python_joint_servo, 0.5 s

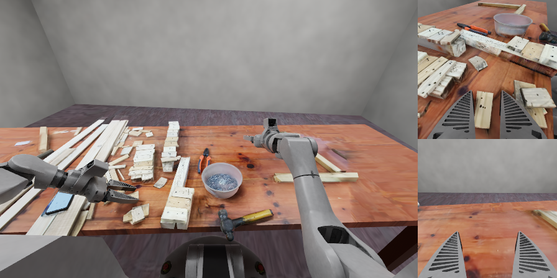R joints -67 1 1 -101 0 -55 1, 516 -222 123, 89 2 -45, 1 -100 -3, 119. L joints 92 64 -1 -85 -25 10 -67, 226 335 21, 34 -64 -69, -88 -48 1, 58. Base. Camera -241 27 580, 85 0 -53, 0 -100 1
right.servo_j([-1.172, 0.016, 0.011, -1.759, 0.004, -0.959, 0.011])
right.gripper.move(0.119)
left.servo_j([1.600, 1.110, -0.014, -1.482, -0.432, 0.170, -1.164])
left.gripper.move(0.058)
base.move(0.000, 0.000, 0.000)

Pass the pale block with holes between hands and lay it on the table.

right.gripper.move(0.117)
left.servo_j([1.596, 1.119, -0.002, -1.474, -0.437, 0.163, -1.159])
left.gripper.move(0.056)
